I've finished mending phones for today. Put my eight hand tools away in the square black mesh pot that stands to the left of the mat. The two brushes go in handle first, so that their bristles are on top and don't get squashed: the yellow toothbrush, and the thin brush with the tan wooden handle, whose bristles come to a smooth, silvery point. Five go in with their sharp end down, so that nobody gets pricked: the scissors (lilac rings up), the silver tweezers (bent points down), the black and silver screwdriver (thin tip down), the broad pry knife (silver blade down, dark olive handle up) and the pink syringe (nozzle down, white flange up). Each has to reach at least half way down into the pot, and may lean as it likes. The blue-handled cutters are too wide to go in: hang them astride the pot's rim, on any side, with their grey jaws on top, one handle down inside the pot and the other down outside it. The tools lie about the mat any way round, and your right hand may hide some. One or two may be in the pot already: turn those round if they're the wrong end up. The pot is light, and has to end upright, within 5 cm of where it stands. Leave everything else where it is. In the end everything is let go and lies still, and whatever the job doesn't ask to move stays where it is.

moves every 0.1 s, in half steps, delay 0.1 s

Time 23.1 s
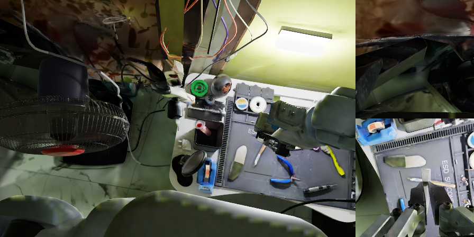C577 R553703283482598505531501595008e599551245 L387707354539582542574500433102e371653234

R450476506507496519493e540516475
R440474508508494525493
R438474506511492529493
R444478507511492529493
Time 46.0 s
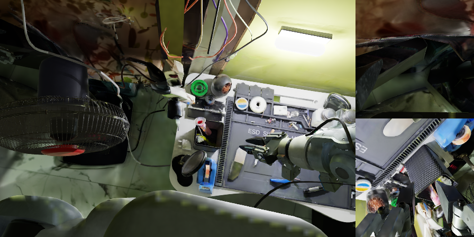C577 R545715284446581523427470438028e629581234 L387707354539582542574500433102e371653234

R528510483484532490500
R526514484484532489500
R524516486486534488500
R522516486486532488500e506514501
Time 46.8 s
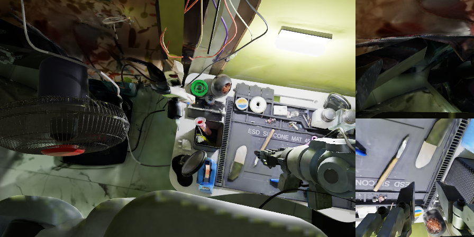C577 R557722279474593526404476488028e630583235 L387707354539582542574500433102e371653234

R507520491490532488500
R507520493490534488500
R503520493492532487500
R503520493492532487500
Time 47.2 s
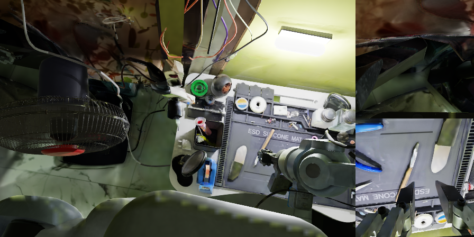C577 R560726278490597524402486515028e628587245 L387707354539582542574500433102e371653234

R497512496495518493500
R498510500497516494500
R504512499497522492500
R502514500496522490500
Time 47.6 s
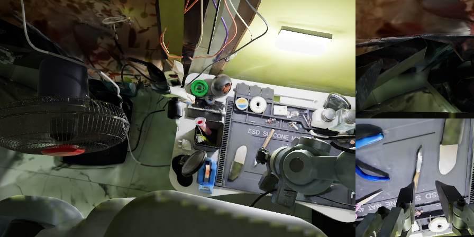C577 R561729277499598521405493532028e625592253 L387707354539582542574500433102e371653234

R500514500499518492500
R498512500499516494500e494532523
R500514498497516494500e495534519
R498510500497512496500
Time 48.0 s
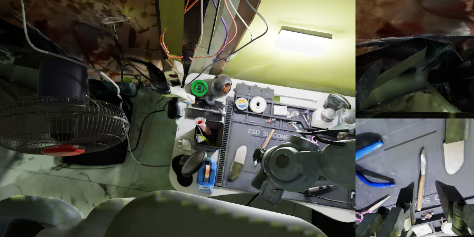C577 R561732277508598519410498544028e623597260 L387707354539582542574500433102e371653234

R498504502
hold
hold
hold
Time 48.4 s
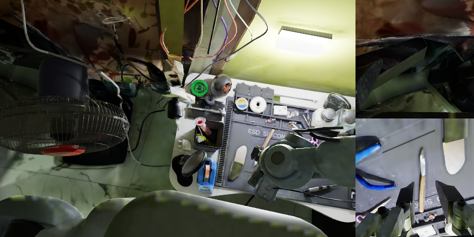C577 R561733277509598518412499547028e622600262 L387707354539582542574500433102e371653234

hold
R502520500
R502534502
R504534501
R502528502
R502524502e506532499
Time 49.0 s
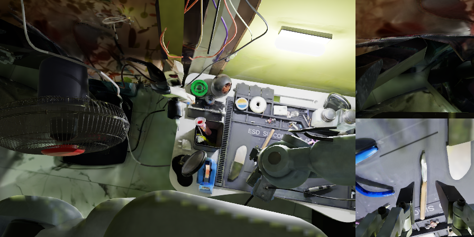C577 R561738278509598518412500548028e621603263 L387707354539582542574500433102e371653234

R502520502e509532494
R502516502
R500510502
R500510502
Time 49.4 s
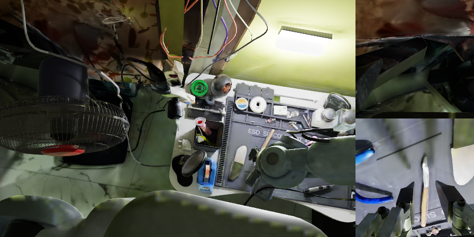C577 R562741278510598518412500548028e622608263 L387707354539582542574500433102e371653234

R498510502e509522492
R501512504e511526490
R502510500
R502508502
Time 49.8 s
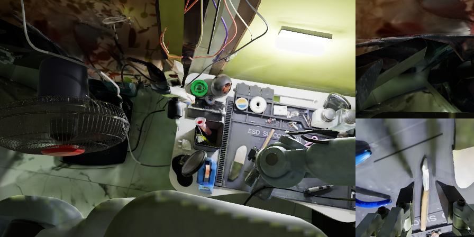C577 R562744278509598518412500547028e623611263 L387707354539582542574500433102e371653234

R500504502500502500472
R500502502502500500472
R500500502502500500481e509512490
R500500498500500500494e508512488
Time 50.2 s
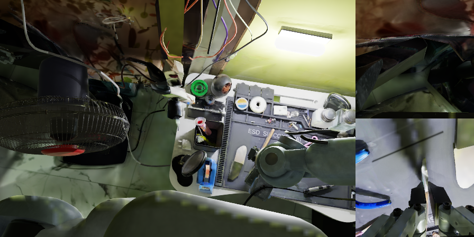C577 R562744279510598519412500548007e623612263 L387707354539582542574500433102e371653234

R499500496498500500494
R500500498500500500494
hold
hold
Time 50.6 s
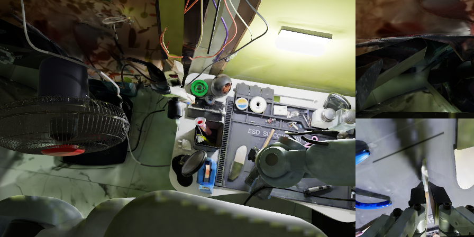C577 R562744278510598519412500548007e624613262 L387707354539582542574500433102e371653234

hold
hold
R498480498498502502494
R498460500497504507494
R491434508493510517494
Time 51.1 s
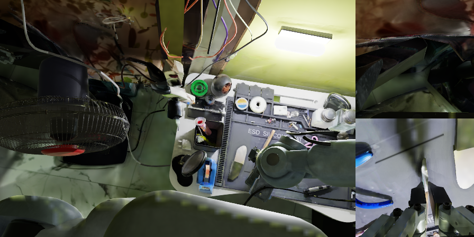C577 R562742278509598517413499548007e626612259 L387707354539582542574500433102e371653234

R486420511490518526494
R477414522491522530494
R473416523491522530494
R470422527491520530494
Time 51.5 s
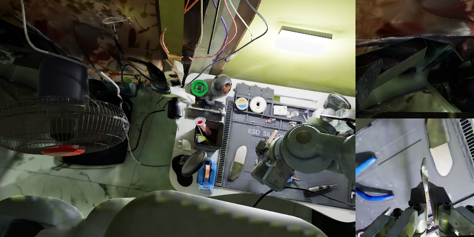C577 R558727277492599508420489559007e634605243 L387707354539582542574500433102e371653234

R470426529490520528494
R468432530490522528494
R466436530490522528494
R462442529489522528494
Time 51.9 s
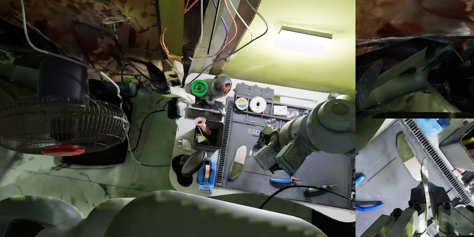C577 R550713281472596501433480572007e637604231 L387707354539582542574500433102e371653234

R461444531489522530494
R461448531489522530494
R460454529489522528494
R460462525489520528494
